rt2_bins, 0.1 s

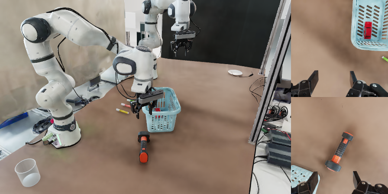R 453 -385 251, 0 0 -100, -54 -84 0, 70. L 432 157 409, 4 2 -100, -81 -59 -5, 63. Camera 882 -1126 857, -43 75 -50, 87 49 0

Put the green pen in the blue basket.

0 128 128 128 128 128 128 52 129 130 129 128 128 128 74
